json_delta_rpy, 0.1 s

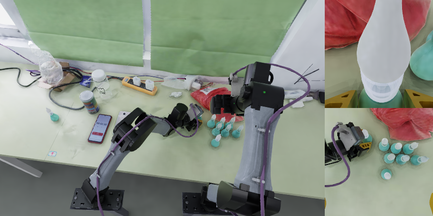R 276 -272 323, 48 2 -88, 0 -100 -2, 93. L 411 -219 26, 44 -79 -43, -87 -49 2, 38. Camera -114 -37 871, 57 1 -82, 3 -100 1

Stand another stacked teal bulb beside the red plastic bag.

{"left": {"position": {"x": 0.3, "y": -0.2, "z": -2.4}, "rotation": {"roll": 0.1, "pitch": 0.1, "yaw": 0.2}, "grip": 0.38}}
